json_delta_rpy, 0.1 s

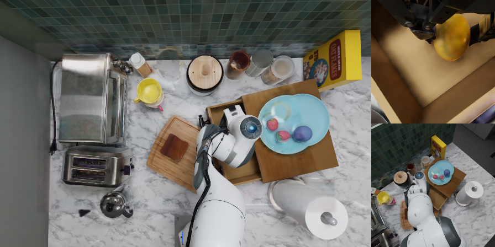R 517 -152 55, 0 0 -100, -91 41 0, 55. Camera 507 31 1070, 4 2 -100, -1 -100 -2

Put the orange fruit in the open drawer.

{"arm": {"position": {"x": 0.5, "y": 0.0, "z": 0.3}, "grip": 0.93}}
